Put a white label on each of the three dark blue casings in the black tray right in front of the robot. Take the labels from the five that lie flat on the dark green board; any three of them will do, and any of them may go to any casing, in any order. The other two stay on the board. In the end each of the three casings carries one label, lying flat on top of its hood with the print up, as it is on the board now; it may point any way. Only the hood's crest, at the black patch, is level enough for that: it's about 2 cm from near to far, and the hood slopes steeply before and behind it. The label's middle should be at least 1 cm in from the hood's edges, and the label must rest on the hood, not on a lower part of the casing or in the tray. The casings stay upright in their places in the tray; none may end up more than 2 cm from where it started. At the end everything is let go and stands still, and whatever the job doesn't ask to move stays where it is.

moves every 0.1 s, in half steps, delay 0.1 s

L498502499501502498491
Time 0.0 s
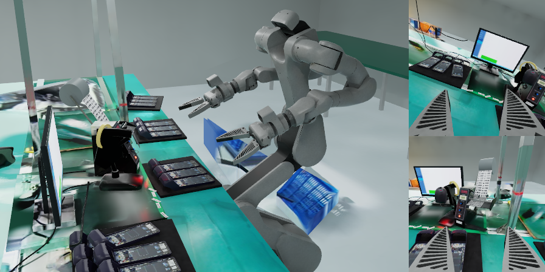C520 R475659755414536465462500593119e633616795 L517659638412535469458468585118e665618707

L496502499500504496491
L484504498499514487486e493558427
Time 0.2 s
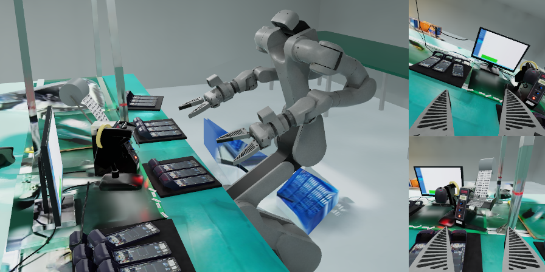C520 R475659755414536465462500593119e633616795 L517660637412537470458469585112e665620706

L474506497499522480493e466602389
L460504498496526475488
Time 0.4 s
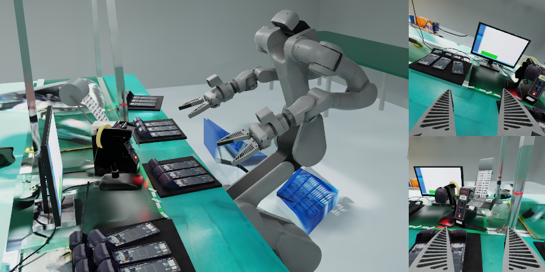C520 R475659755414536465462500593119e633616795 L517662637413542474460471587103e664626699

L455504494494526475492
L455502490495524473487e413568257
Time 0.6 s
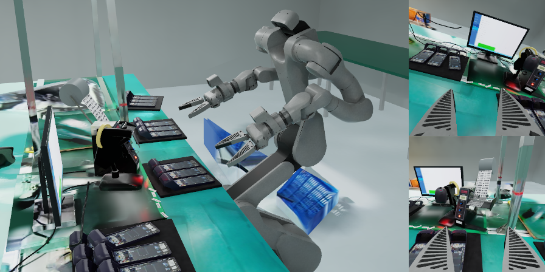C520 R475659755414536465462500593119e633616795 L514664637416550481465474590094e656637687

L456502482491522473493e440490218
L459520472491524460488e436412163
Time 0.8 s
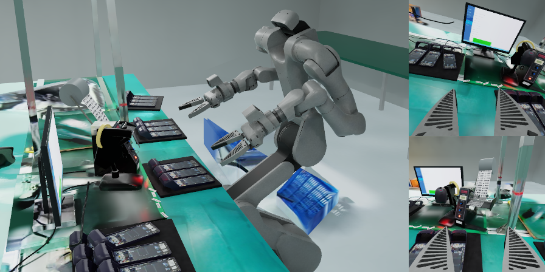C520 R475659755414536465462500593119e633616795 L509664638417554487470477592086e649645673

L457530461488528446492e402340123
L448540445485528431487e349254106
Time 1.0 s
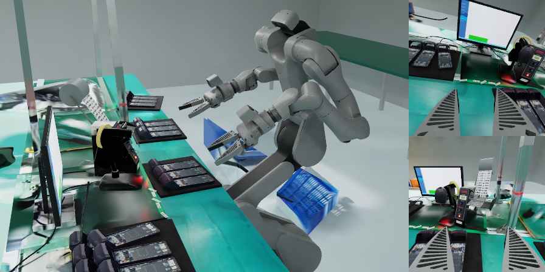C520 R475659755414536465462500593119e633616795 L507664639418556490473478594080e648644663

L447552429482528417493e293172130
L454562406476520408488e255112194
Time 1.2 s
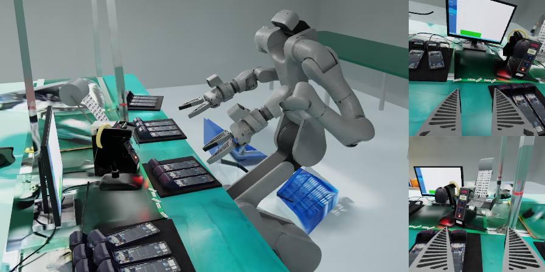C520 R475659755414536465462500593119e633616795 L500666644422563500483480596069e640635637

L462566377471512404492e224156271
L475562331468488407487e233158340
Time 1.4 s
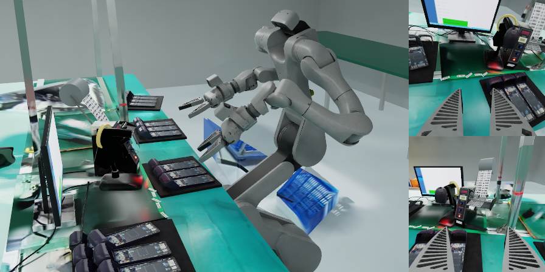C520 R475659755414536465462500593119e633616795 L494669653431571512496480598060e626623618

L476548280465464415493e255162395
L479538251468432424500e281158434
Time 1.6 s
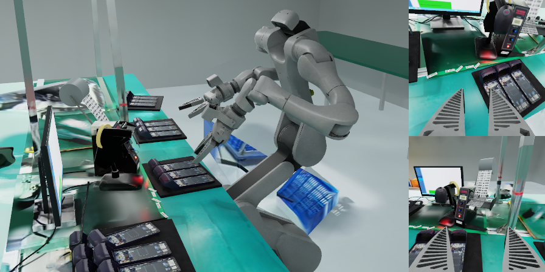C520 R475659755414536465462500593119e633616795 L491674659440578516503482598054e613613609

L478536230472406430500e295158467
L469540207474378437500e303162496
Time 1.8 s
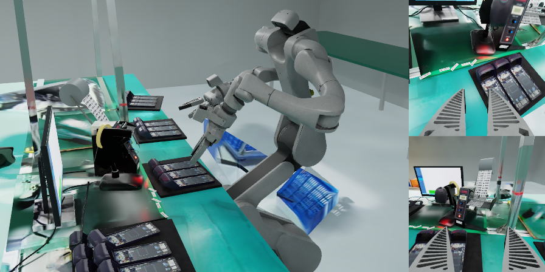C520 R475659755414536465462500593119e633616795 L487678663449584517506484599049e597603604

L462548187476354444500e307182521
L440572171473360452500e306222540
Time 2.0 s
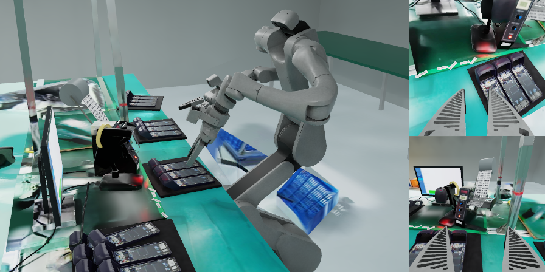C520 R475659755414536465462500593119e633616795 L484680665455588515501483599049e587595602

L418594156471368457500e303262560
L401612156468382465500e304308575
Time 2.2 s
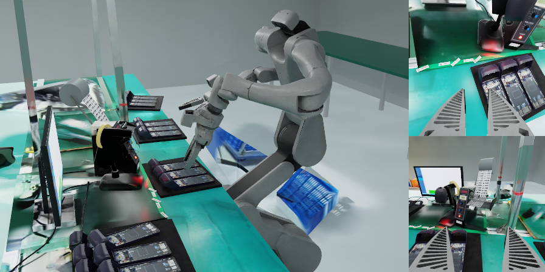C520 R475659755414536465462500593119e633616795 L482684663460591512490483598049e578587602

L385624165467398475500e308354587
L386614183464414482500e329394588
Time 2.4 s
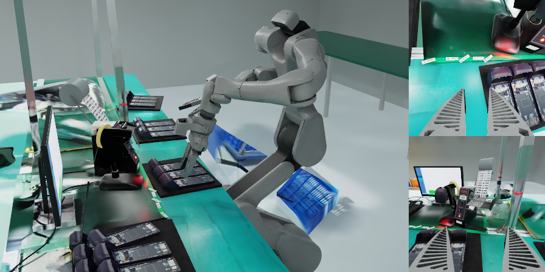C520 R475659755414536465462500593119e633616795 L479691657467594508475483595049e569580604

L386594207462432492500e358432584
L402546270467454503500e401462566
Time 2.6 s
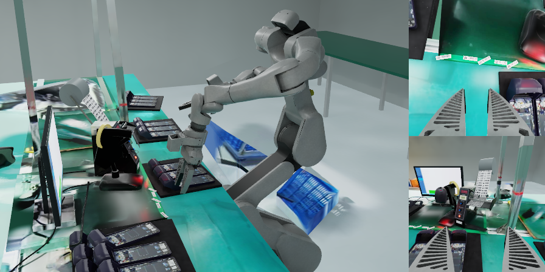C520 R475659755414536465462500593119e633616795 L475703640474597497456491589049e558573609

L433500392483482506500e452482538
L473492486
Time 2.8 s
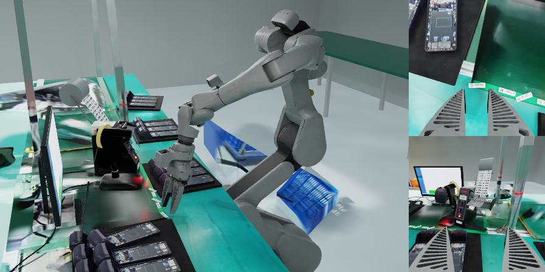C520 R475659755414536465462500593119e633616795 L466707620475595483444500583049e550570615

L496498500
hold
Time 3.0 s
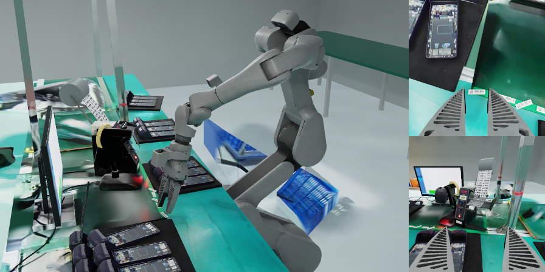C520 R475659755414536465462500593119e633616795 L464706619474595482444500583049e548569616

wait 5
L498506499
L496510499
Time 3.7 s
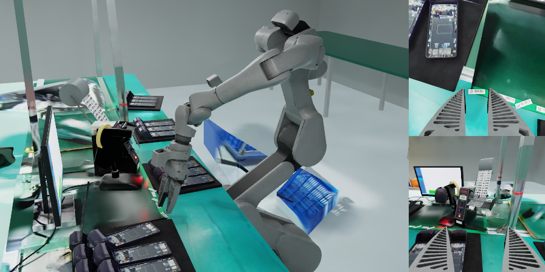C520 R475659755414536465462500593119e633616795 L464706619474595483444500583049e548569616

L497512497
L499508497
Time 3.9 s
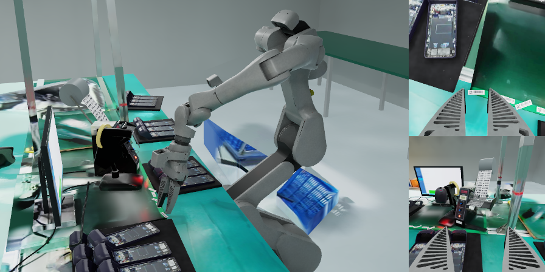C520 R475659755414536465462500593119e633616795 L463707619474595483444500583049e548570616

L500508496
L498512495e488496510
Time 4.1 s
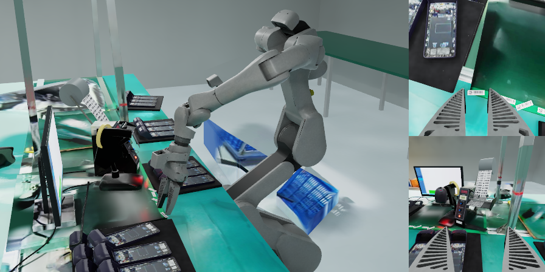C520 R475659755414536465462500593119e633616795 L463708619474595483444500583049e547570617

L498512495e487496512
L490500498
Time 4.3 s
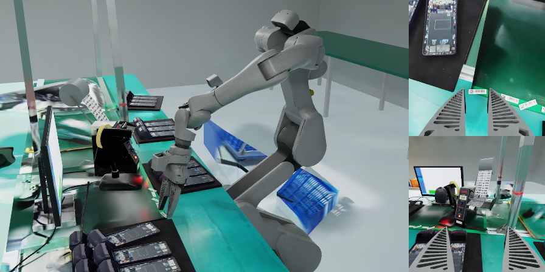C520 R475659755414536465462500593119e633616795 L464710618475595483444500583049e546570617

L492502497
L497504497
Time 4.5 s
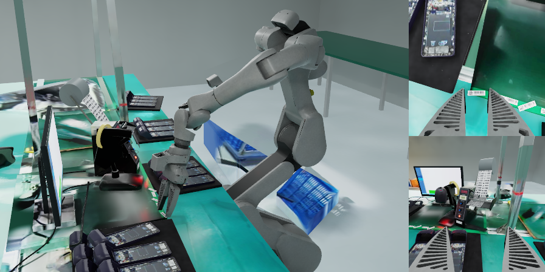C520 R475659755414536465462500593119e633616795 L463710619474595483444500583049e546570618

L497504497
L497504497
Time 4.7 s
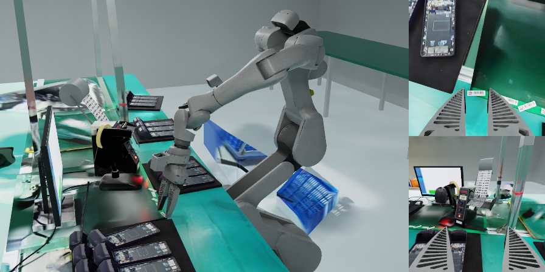C520 R475659755414536465462500593119e633616795 L463710619474595483444500583049e545570618

L497504497
L497504497
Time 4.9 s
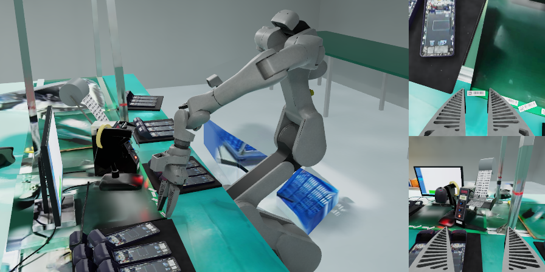C520 R475659755414536465462500593119e633616795 L463710619474595483444500583049e545570618

L498504495
L500504496
